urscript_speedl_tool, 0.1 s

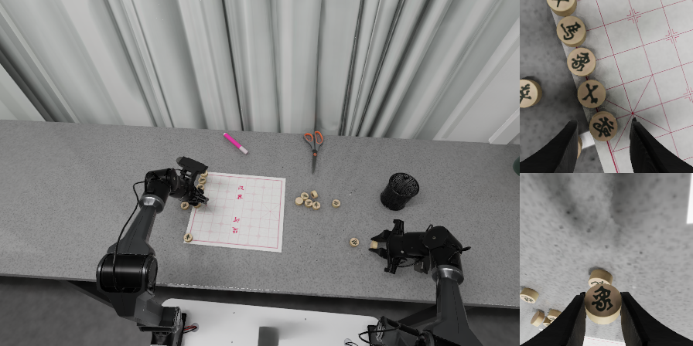R 339 839 322, -37 86 36, -31 25 -92, 25. L -207 846 488, 15 94 31, 90 0 -44, 36. Camera 905, 0 82 57, 100 0 0

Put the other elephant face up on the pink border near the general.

speedl(in_tool([0.002, -0.002, -0.003, 0.00, 0.00, 0.00]), a=5) # right
rq_move(208) # right
speedl(in_tool([0.000, 0.000, 0.000, 0.00, 0.00, 0.00]), a=5) # left
rq_move(164) # left
